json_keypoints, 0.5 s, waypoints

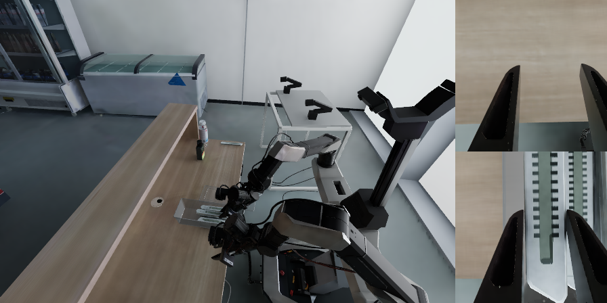R 503 21 96, 67 5 -74, -5 -99 -11, 22. L 500 204 136, 71 -4 -70, -6 -100 0, 33. Camera 422 538 864, 8 -78 -62, -99 -11 0
{"right": {"points": [422.4, 15.1, 185.0, 504.1, 41.7, 98.6, 501.9, -0.4, 94.0]}, "left": {"points": [414.6, 209.8, 219.8, 498.3, 177.9, 135.6, 501.5, 231.0, 135.5]}}

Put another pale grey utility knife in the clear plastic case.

{"right": {"points": [420.3, 17.6, 184.6, 501.8, 33.0, 97.2, 500.7, 13.1, 95.1]}, "left": {"points": [414.6, 209.7, 219.8, 498.2, 177.4, 135.5, 501.5, 231.0, 135.5]}}
